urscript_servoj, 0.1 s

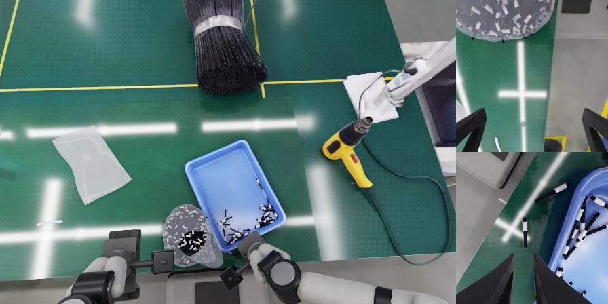R joints -61 45 -100 -111 -16 32 -46, 298 -119 60, 0 0 -100, 84 54 1, 17. L joints -53 74 -73 -142 -7 58 -58, 309 180 194, 1 1 -100, -100 1 -1, 89. Camera 340 -22 852, 32 -6 -95, -8 -100 3
servoj([-1.0655, 0.7928, -1.7436, -1.9445, -0.2837, 0.5509, -0.8010]) # right
rq_move(208) # right
servoj([-0.9277, 1.2875, -1.2827, -2.4716, -0.1218, 1.0102, -1.0068]) # left
rq_move(2) # left

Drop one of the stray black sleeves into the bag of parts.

servoj([-1.0383, 0.7809, -1.7455, -1.9214, -0.2942, 0.5439, -0.7814]) # right
rq_move(204) # right
